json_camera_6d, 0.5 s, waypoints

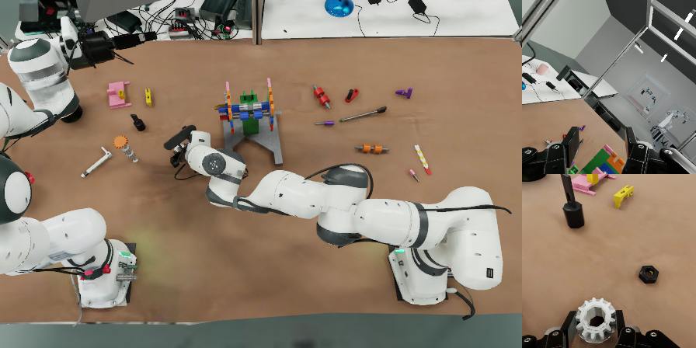R -308 -92 1280, -50 -20 84, 72 -64 27, 45. L -296 -376 903, 96 -27 11, 21 39 -89, 48. Camera 1172, 0 -39 -92
{"right": {"position": [-0.308, -0.092, 1.280], "rotation": [-0.482, -0.746, -0.460, 0.722, -0.636, 0.274], "gripper": 0.045}, "left": {"position": [-0.296, -0.376, 0.903], "rotation": [-0.202, -0.877, -0.436, 0.214, 0.395, -0.893], "gripper": 0.048}}

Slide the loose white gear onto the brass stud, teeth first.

{"right": {"position": [-0.308, -0.101, 1.261], "rotation": [-0.482, -0.746, -0.460, 0.721, -0.636, 0.275], "gripper": 0.004}, "left": {"position": [-0.296, -0.376, 0.903], "rotation": [-0.202, -0.877, -0.436, 0.213, 0.396, -0.893], "gripper": 0.048}}
